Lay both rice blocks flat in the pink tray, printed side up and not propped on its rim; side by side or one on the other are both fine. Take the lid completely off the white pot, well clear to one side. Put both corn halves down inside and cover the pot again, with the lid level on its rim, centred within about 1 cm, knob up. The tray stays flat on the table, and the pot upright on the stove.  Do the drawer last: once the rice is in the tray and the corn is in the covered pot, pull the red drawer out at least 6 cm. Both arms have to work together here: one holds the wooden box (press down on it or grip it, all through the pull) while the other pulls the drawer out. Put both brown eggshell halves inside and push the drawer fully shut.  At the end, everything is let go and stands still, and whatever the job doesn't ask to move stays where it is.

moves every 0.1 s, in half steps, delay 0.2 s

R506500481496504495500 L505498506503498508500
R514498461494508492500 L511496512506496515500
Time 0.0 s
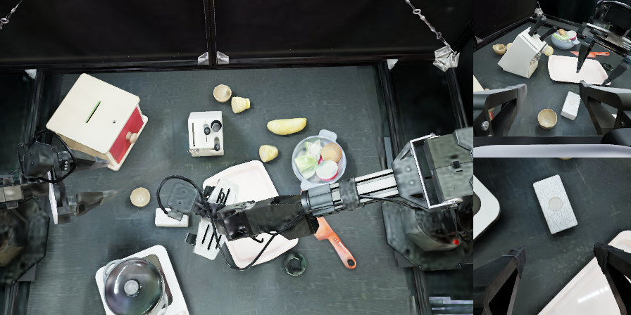C568 R484732312446581521533498594062 L443710328589534530463517591063

R518494436491512487500 L520488510509498523500
R518488418488514487500 L526482506509502526500
R516486417486514488500 L525482504509502526500
R519486417485516486500 L523484498510504527500
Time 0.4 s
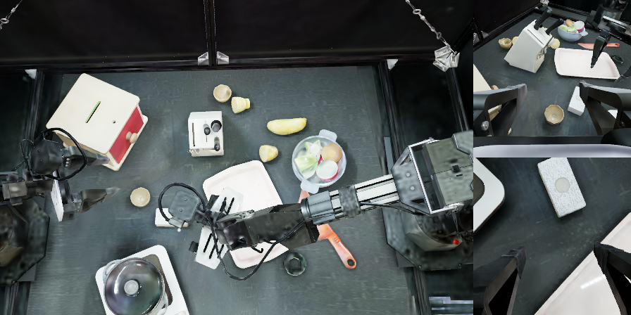C568 R487733308452585521537498593062 L444711330585542532460512591063

R520486414487516485500 L521484492508506529500
R519486417487516485500 L521486488507506527500
R520486412487516485500 L517486483504508526500
R520484412484516484500 L515486477504510526500
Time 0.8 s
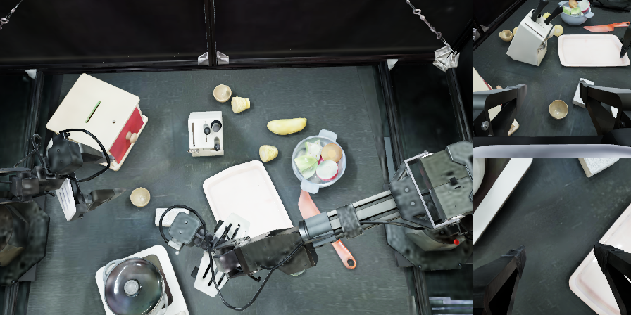C568 R492732292465592518547501588062 L446711329575557533460500592063

R520484414487516485500 L513486473503512525500
R521486413487516485500 L511486467501512526500
R523488412487516485500 L509484464500514524500
R523488412485516486500 L508484463500516524500
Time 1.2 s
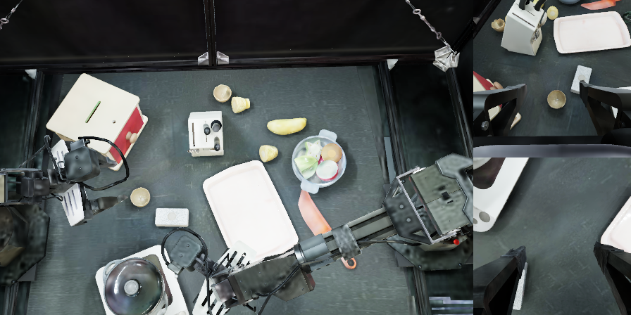C568 R497731278477597513556502583062 L447711326565570531465491593063

R523496415484516484500 L505484459500518524500
R523504415486516483500 L503484456501518526500
R518504426488514487500 L502484459501516522500
R514514441489512488500 L498482452499520523500
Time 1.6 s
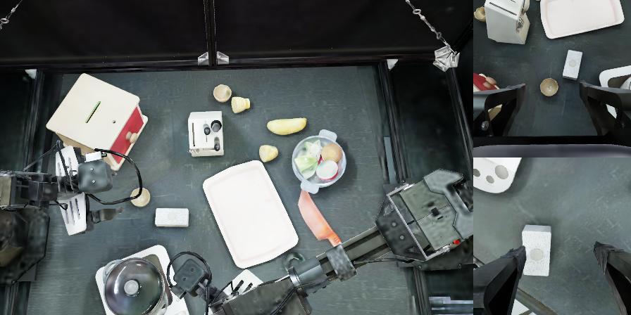C568 R502731264489599506564502577062 L447710320554580525476486596063

R510524449489510491500 L495480445498526528500
R504516468492508496500 L488478435498530531500
R499500481 L485478432496530532500
R493490487 L481476432495530531500
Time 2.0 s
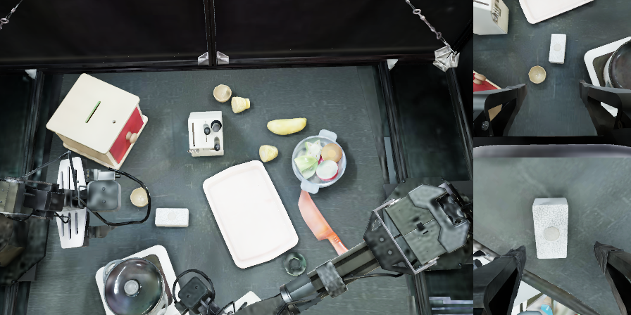C568 R505736255498600502569500572062 L445710313543588520488484598063

R495488489 L478476435497532530500
R496490491 L476474436495534528500
R496488491 L473474435495534528500
R496488491 L472478437494534526500
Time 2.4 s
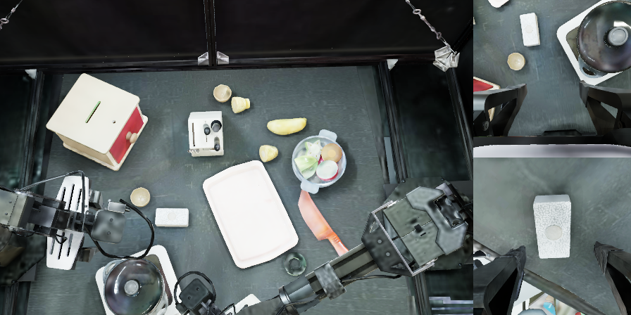C568 R505737254499600500571500571062 L440708300523597510513486598063

R496488491 L471484442494532526500
R496488491 L482486458494524516500
R496488491 L490500473496516508500
R494488492 L496510481498510504500
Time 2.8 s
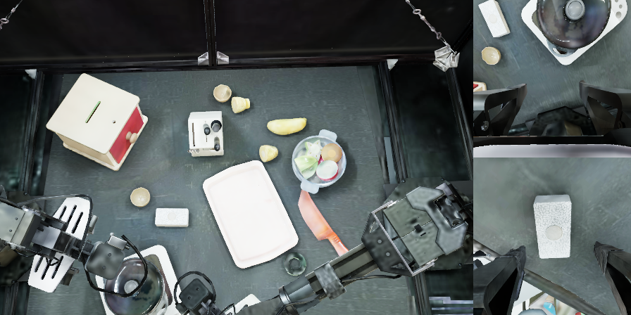C568 R505737254499600500571501571062 L434707291506600505533493594063

R497490492 L496514484498510501500
R495490494 L493518487500508503500
R496492495 L493518490500508503500
R496492495 L494516492500508503500
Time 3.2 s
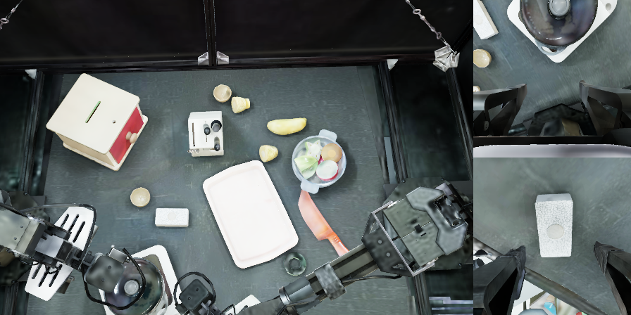C568 R505737253499600500571501571062 L433709288503600504538496592063

R498492497 L496514491500506503500
R498492497 L496512491500506503500
R498492497 L494512492498506501500
R498492497 L494506492498506501500
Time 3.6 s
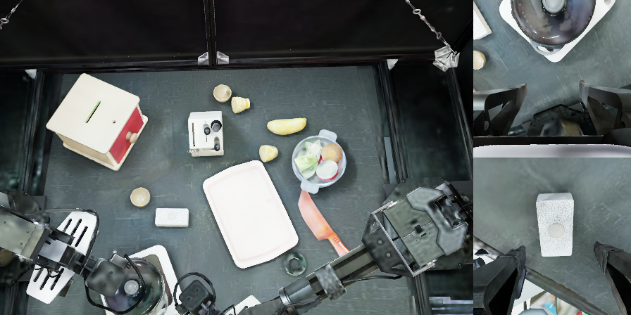C568 R505737253498600500571501571062 L432712287501600504540496592063

R498492497 L496502495
R498492497 L499500496
R496492498 L498500497
R498492497 L498498497
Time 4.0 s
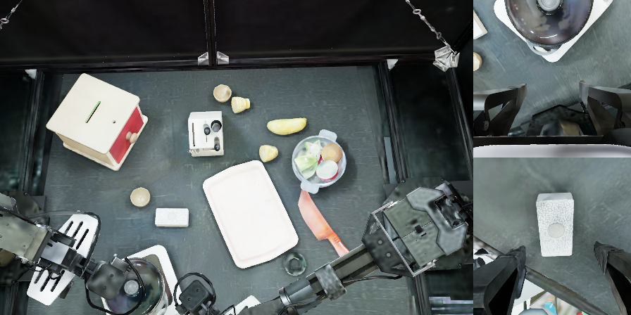C568 R505737253498600500571501571062 L432713287500600503541497591063

R496494498 L498498497
R498494497 L498498497
R498494497 L498498497
R498494497 L498498497
R498494497
R499494498 L500496497
R499494498
R499494498
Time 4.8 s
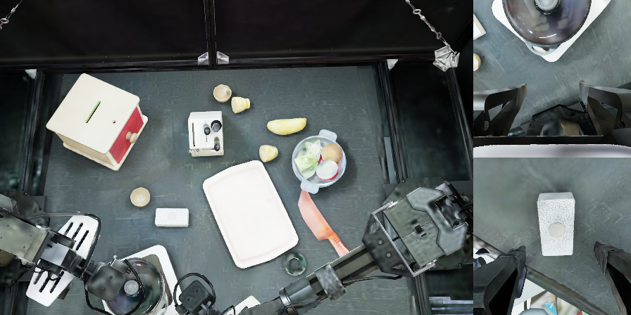C568 R505736253498600500571501571062 L432713286500600503542497591063

R499494498
R497494500
hold
R498496501
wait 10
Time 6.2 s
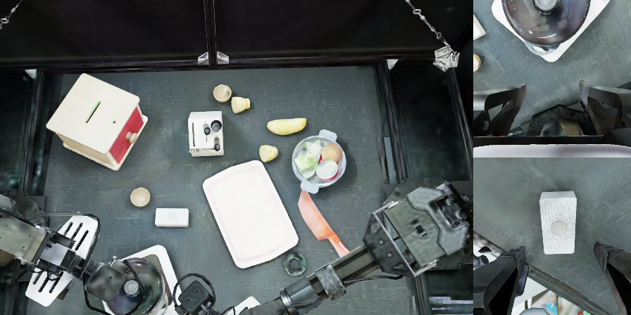C568 R505736252497600500571502571062 L431713286500600503543497590063

hold
R500512503505498504500
R496522505511496509500
R501532502511496509500
R503536498506496505500
R504538499504498502500
R507536503
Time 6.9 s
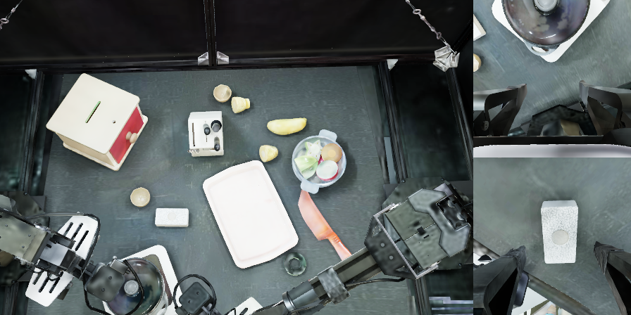C568 R503738253492600504570503572062 L432713286500600503543497590063

R508536504
R508536501
R508538501505498496500
R508540501
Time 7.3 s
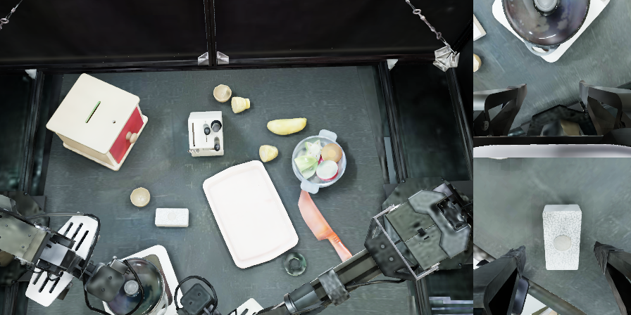C568 R503740253490599504570504572062 L432713286500600503543497590063

R510540500
R510532500
R510526500
R510524500
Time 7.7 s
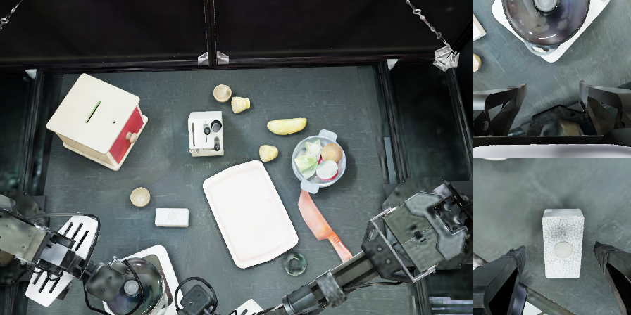C568 R503743253489599505569504572062 L432713286500600503543497590063

R510522500
R508516501
R507514500
R507512500
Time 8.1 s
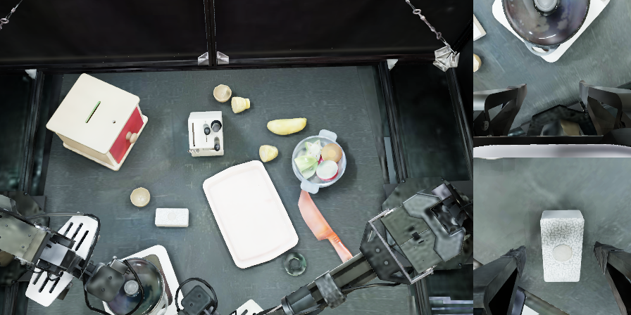C568 R503744253490599505569503572062 L432713286500600503543497590063

R506512501
R507512500
R506512501
R506512501
R506512501
R506514501
R506512501
R506510501
R503506500
hold
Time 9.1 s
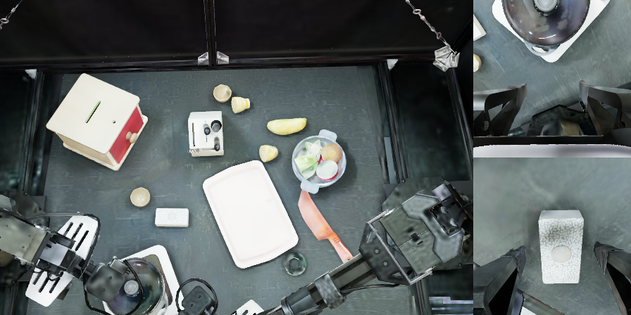C568 R504746253491599506569502572062 L432713286500600503543497590063

hold
hold
R502502499499500498460
R502502499499500498460
R500502500500500500460
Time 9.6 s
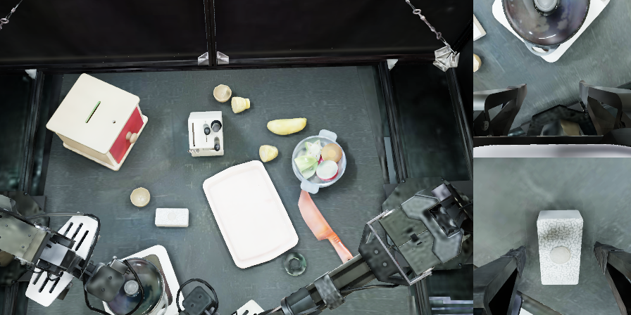C568 R504746253491599506569502572062 L432713286500600503543497590063

R501502502500500500466
R500500500500500500466
R500500500500500500466
R500478500
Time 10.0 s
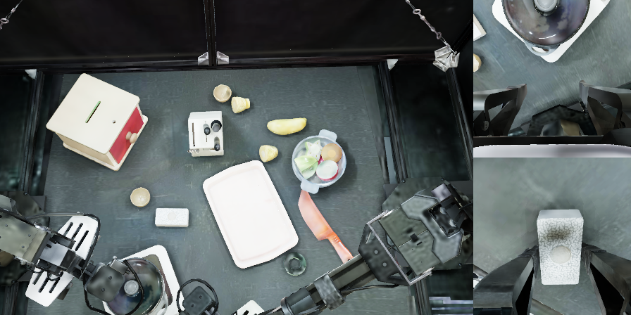C568 R504746253491599506569502572036 L432713286500600503543497590063

R502458499
R505428511500496500490
R502398520498492504490
R502410538495478506490
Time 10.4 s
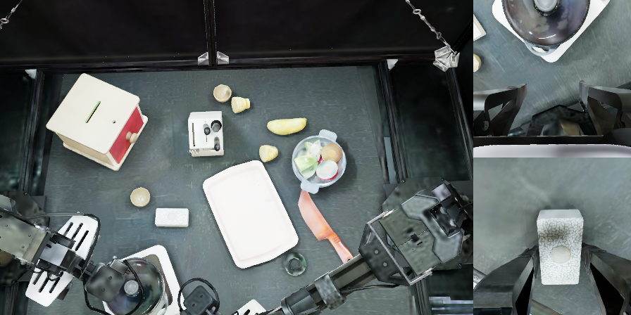C568 R506745254494600507569499572036 L432713286500600503543497590063

R504438556496468505490
R505466573497464502490
R509480575497462502490
R512486575497462502490
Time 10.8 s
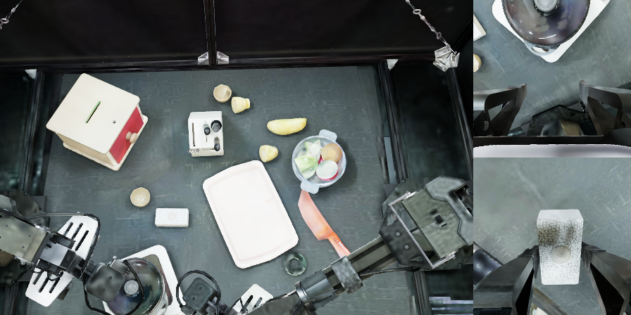C568 R508734259492600506558500581036 L432713286500600503543497590063

R511486571498462504490
R511486571497462502490
R511488571497462502490
R512488575497462502490
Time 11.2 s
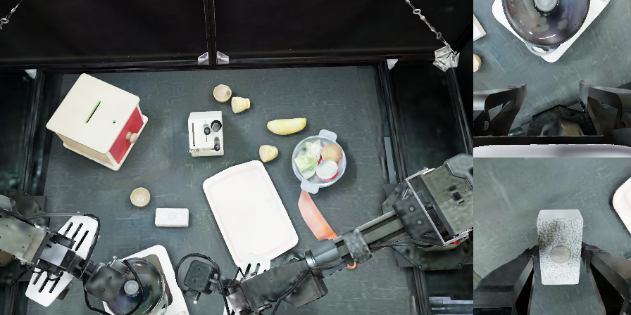C568 R510733273491600503532500595036 L432713286500600503543497590063

R513490572498462504490
R513490572498462504490
R513490569497462502490
R514492571498462501490
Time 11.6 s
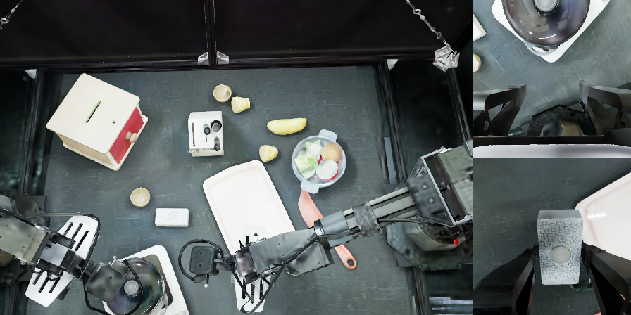C568 R513732284490600500509500600036 L432713286500600503543497590063

R513492572498462501490
R513496569497462502490
R515500568497464502490
R512514561497472502490
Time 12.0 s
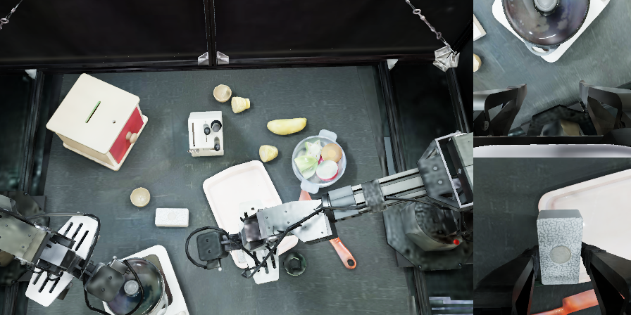C568 R515732298490600498478500598036 L432713286500600503543497590063

R509524550498480501490
R505520531498492501490
R503526518
R501532512
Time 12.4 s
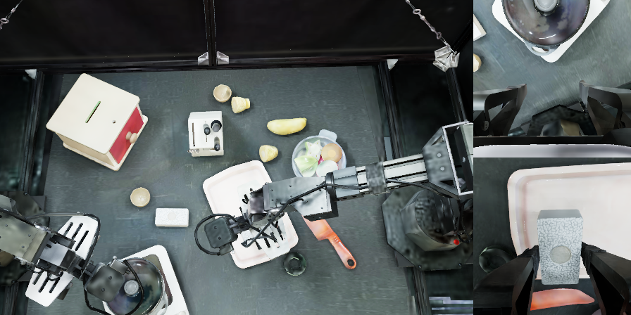C568 R517734308490599496461500592036 L432713286500600503543497590063

R501536509
R501528509
R500524507
R499522506
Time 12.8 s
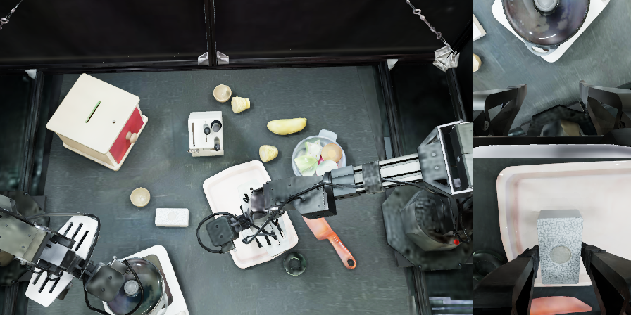C568 R517739310489599496460500592036 L432713286500600503543497590063

R501522504
R501522504
R501522504
R501520504
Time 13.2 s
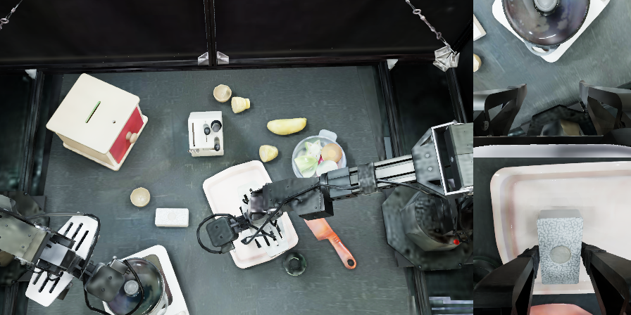C568 R517742310489599496460500592036 L432713286500600503543497590063

R501514504
R502510506
R501504504
R504506505
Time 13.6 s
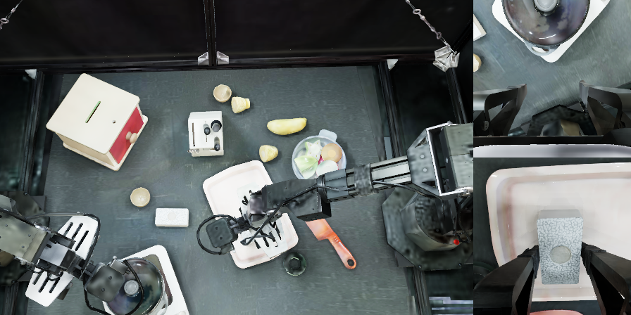C568 R517744310489599496460500592036 L432713286500600503543497590063

R501504504
R501504504
R501504504
R501504504
R501504504
R501504504
R501504504
R501502504
R501502504
R501502504
R501502504
R501502502
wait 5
R502502503500500500519
R501502502500500500519
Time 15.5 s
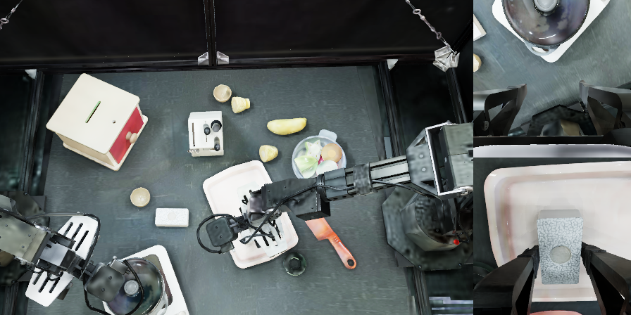C568 R517745310490599495461500592036 L432713286500600503543497590063

R498500501500500500516
R500500500
hold
hold
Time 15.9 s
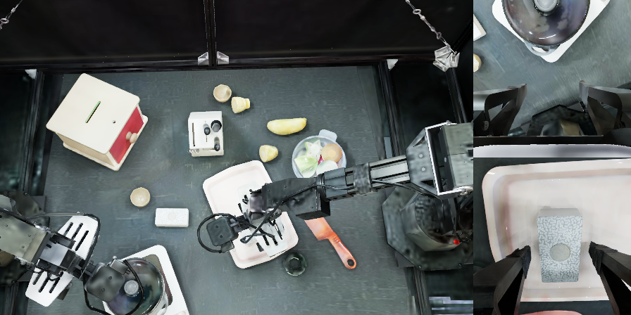C568 R517745310490599495461501592053 L432713286500600503543497590063

hold
R498480501
R500462500
R479430505
R454404508499504506500
R429420511499512506500
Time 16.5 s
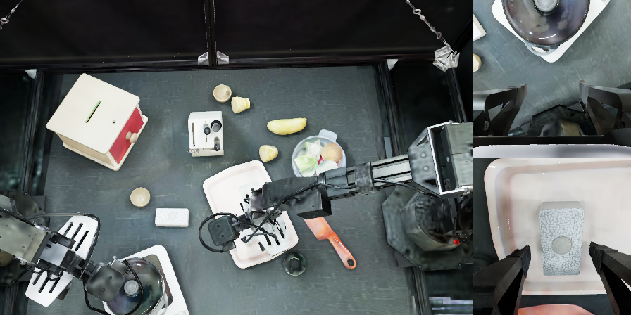C568 R518743310492600495461502592053 L432713286500600503543497590063

R416448514501518504500
R417470511501518504500
R416480514502518503505
R412482514501520504505
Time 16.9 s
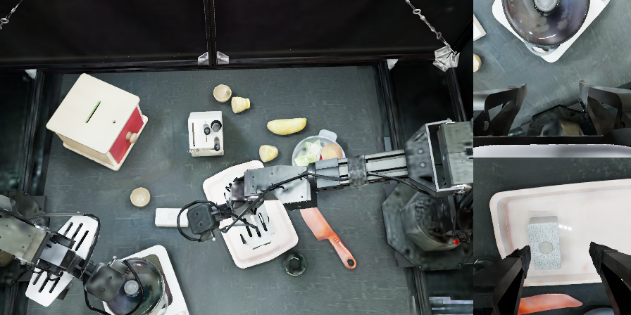C568 R508732312491599495467502595053 L432713286500600503543497590063

R414484515501520504500
R413486513501518504500
R410486515501520504500
R415486512500518503500
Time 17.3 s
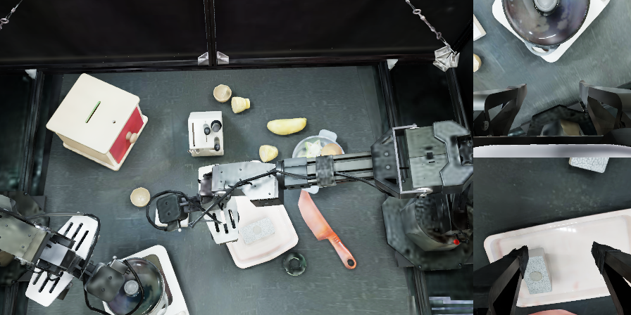C568 R497731314491600496477502597058 L432713286500600503543497590063

R422490512501518504500
R432494512501516504500
R443498509501512504500
R451494508501510504500
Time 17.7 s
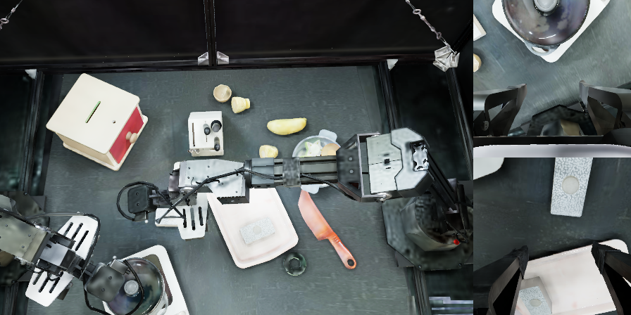C568 R482732316491600497489502599058 L432713286500600503543497590063

R461490508502508506500
R469490505502508506505
R475492506502506506505
R476494505501506504500
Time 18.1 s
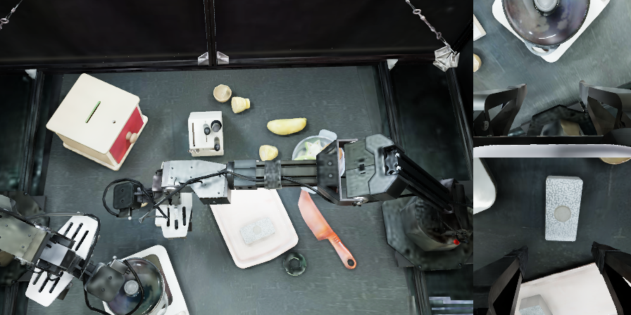C568 R476735316491600498495502600059 L432713286500600503543497590063

R478492504501506504500
R479492505502506506500
R479492505502506506500
R480490502502504506500
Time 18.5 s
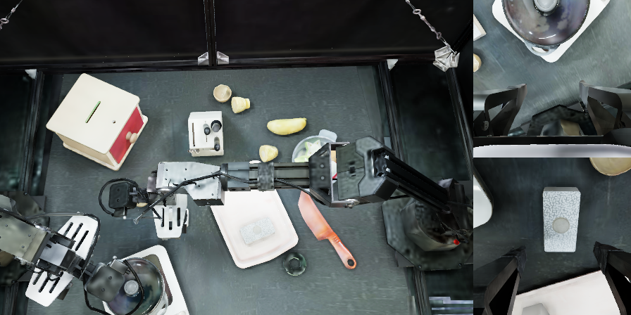C568 R474737317492600498498502600062 L432713286500600503543497590063

R484484502500502507500
R487480502500500507500
R488478501500500507500
R490478503
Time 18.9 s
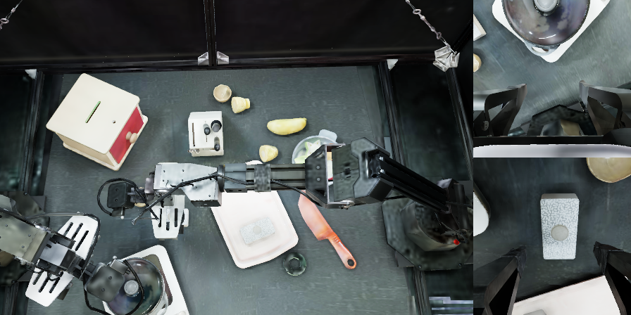C568 R472739317492600499499501600062 L432713286500600503543497590063

R491478501
R491478501
R491478501
R491478501
R491478501
R491480501
R492480503
R491480501
R493480500
R491480501
R493480500
R493480500
R493480500
R492480503
R492480503
R493480500
R493480500
R493480500
R493494500
R494508499
R496520501
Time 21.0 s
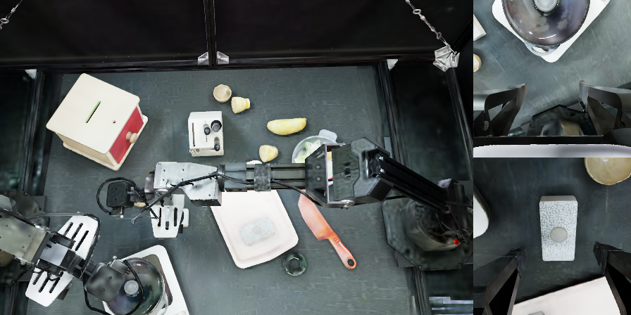C568 R472738317490600498500501600062 L432713286500600503543497590063

R500526500
R500524500
R503524500
R503528500
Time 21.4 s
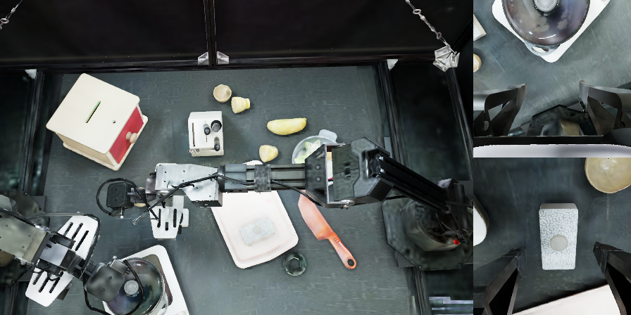C568 R470741317487599499500501600062 L432713286500600503543497590063

R504530499
R504530499
R504530499
R506526501
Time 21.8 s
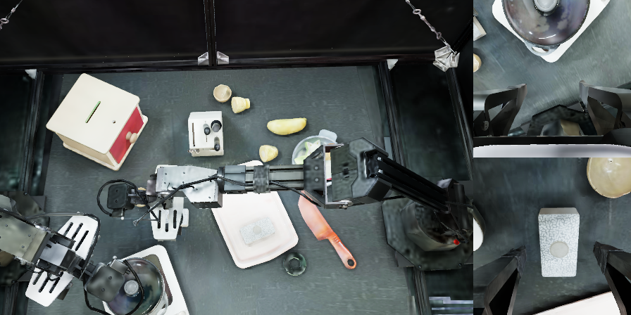C568 R470743317487599499500501600062 L432713286500600503543497590063

R504518499
R504514499
R506514501
R504512499
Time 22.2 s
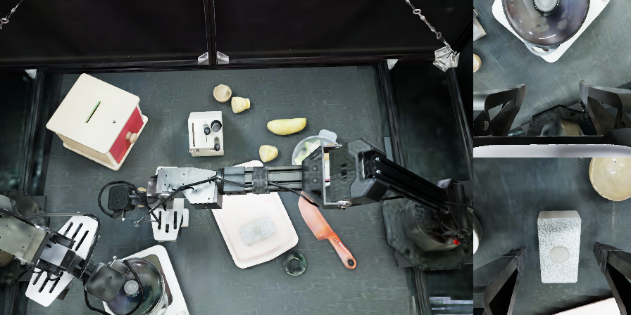C568 R470745317487599499500501600062 L432713286500600503543497590063

R506512501
R506512501
R506512501
R506512501
R506512501
R504508499
R504506499
hold
